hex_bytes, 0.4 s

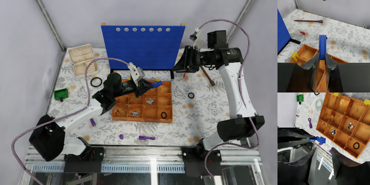R 175 640 491, -72 58 38, 69 67 27, 30. L 59 706 444, 93 7 36, 37 -4 -93, 11. Camera 981, 0 87 50, 100 0 0

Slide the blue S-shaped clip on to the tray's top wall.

7B17429058DF70186AB038397C06EB87787E800FFF
